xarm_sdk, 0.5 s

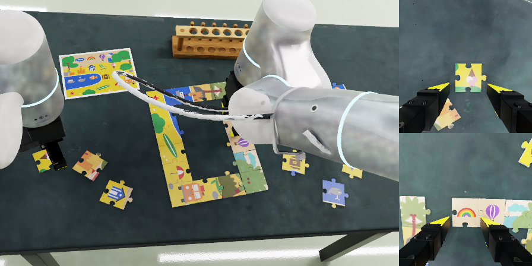R 638 -30 19, -1 0 -100, -98 -20 0, 57. L 554 376 24, 0 0 -100, 91 41 0, 64. Camera 145 206 850, 48 -16 -86, -7 -99 15
right.set_servo_cartesian([637.9, -29.5, 19.1, 179.7, 0.2, -78.6])
right.set_gripper_position(570)
left.set_servo_cartesian([554.4, 376.1, 23.9, 179.8, 0.2, 114.0])
left.set_gripper_position(639)

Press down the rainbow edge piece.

right.set_servo_cartesian([642.9, -43.9, 18.2, 179.5, -0.3, -78.3])
right.set_gripper_position(157)
left.set_servo_cartesian([554.3, 376.0, 23.9, 179.8, 0.3, 113.9])
left.set_gripper_position(646)
